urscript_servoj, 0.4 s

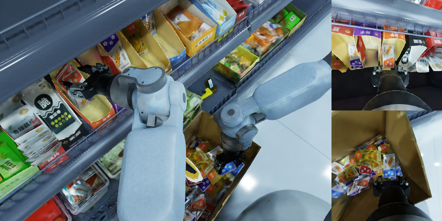R joints -15 63 -64 77 145 -10 63, 309 -94 265, -17 1 -99, -35 -94 5, 67. L joints 19 -64 24 -90 116 -17 64, 710 162 649, 90 22 -37, -22 98 4, 57. Camera 228 291 1179, 38 -37 -85, -69 -72 0
servoj([-0.2593, 1.0999, -1.1193, 1.3427, 2.5325, -0.1816, 1.1025]) # right
rq_move(89) # right
servoj([0.3257, -1.1216, 0.4169, -1.5629, 2.0229, -0.3048, 1.1117]) # left
rq_move(113) # left

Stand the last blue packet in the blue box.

servoj([-0.2594, 1.0999, -1.1184, 1.3441, 2.5322, -0.1811, 1.1037]) # right
rq_move(127) # right
servoj([0.3236, -1.1229, 0.4174, -1.5613, 2.0188, -0.3101, 1.1124]) # left
rq_move(71) # left
